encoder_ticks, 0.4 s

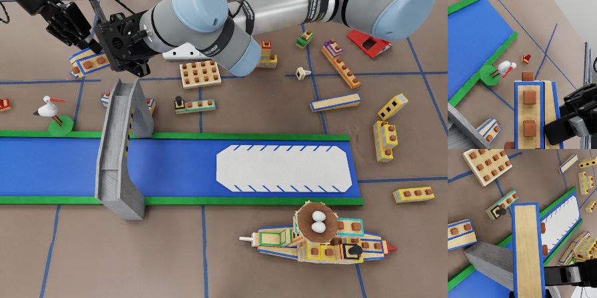R joints 33 -100 135 -42 102 -72, 348 -244 286, 35 58 -74, 36 64 68, 32. L joints -34 -152 -77 -134 -141 -45, 361 -196 280, -33 -65 -68, -68 -34 65, 14. Camera 845 -9 791, -42 7 -91, 8 100 5
2428,905,3583,1575,3206,1229,32,1664,323,1177,522,448,1533,14

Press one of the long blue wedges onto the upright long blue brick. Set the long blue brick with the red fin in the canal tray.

2428,906,3583,1574,3205,1229,52,1665,321,1177,519,445,1533,0
